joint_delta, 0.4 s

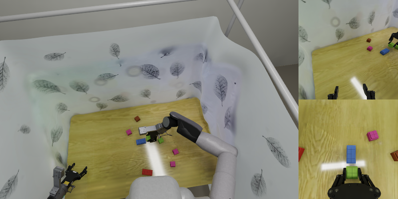R joints 59 31 -75 -84 17 34 58, 415 16 61, -5 49 -87, 99 10 1, 31. L joints 45 16 -59 -120 -13 25 -69, 257 427 146, 76 -30 -57, -36 -93 0, 70. Camera 61 16 1225, 48 -2 -88, -9 -100 -2

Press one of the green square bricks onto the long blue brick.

R494460496517498517481469
